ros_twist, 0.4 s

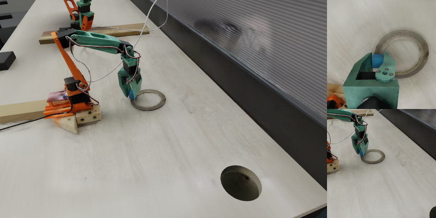R 129 35 25, -1 0 -100, 89 -45 -1, 18. Camera 104 -459 356, 17 76 -63, 97 -22 -1

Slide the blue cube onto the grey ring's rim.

twist: {linear: {x: 0.002, y: 0.001, z: -0.002}, angular: {x: 0.01, y: -0.04, z: 0.00}}
gripper: {position: 0.005}
